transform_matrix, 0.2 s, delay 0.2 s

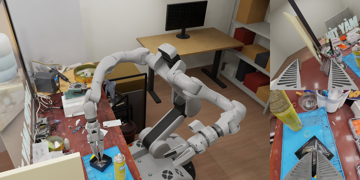R 577 107 82, 6 39 -92, 95 -30 -6, 11. L 401 555 410, 95 -11 -29, -25 -82 -52, 98. Base. Camera 914 1074 1275, -43 -70 -56, -85 53 0
right matrix: 0.300 0.952 0.059 0.577 0.872 -0.299 0.387 0.107 0.387 -0.064 -0.920 0.082; gripper: 0.011
left matrix: 0.178 -0.251 0.952 0.401 -0.568 -0.816 -0.108 0.555 0.803 -0.521 -0.288 0.410; gripper: 0.098
base: 0.000 0.000 0.000

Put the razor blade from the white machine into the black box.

right matrix: 0.303 0.951 0.058 0.577 0.871 -0.301 0.389 0.107 0.387 -0.067 -0.919 0.059; gripper: 0.008
left matrix: 0.180 -0.251 0.951 0.400 -0.567 -0.816 -0.108 0.555 0.804 -0.520 -0.290 0.410; gripper: 0.100
